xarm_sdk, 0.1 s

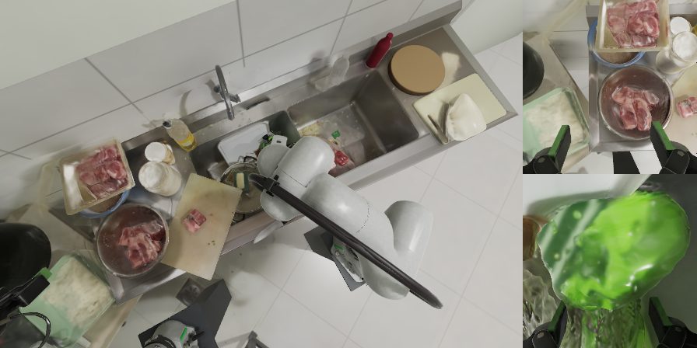R 492 -349 78, 18 -27 -95, 9 -95 29, 90. L 351 435 694, 50 -2 -87, -2 -100 0, 91. Camera 209 -92 1282, 19 -10 -98, -46 -89 0
right.set_servo_cartesian([492.1, -349.2, 78.4, 163.3, -8.2, 8.1])
right.set_gripper_position(843)
left.set_servo_cartesian([351.0, 434.6, 694.2, 179.7, -30.0, -1.3])
left.set_gripper_position(850)

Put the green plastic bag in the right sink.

right.set_servo_cartesian([496.6, -345.6, 67.5, 164.4, -8.6, 7.7])
right.set_gripper_position(849)
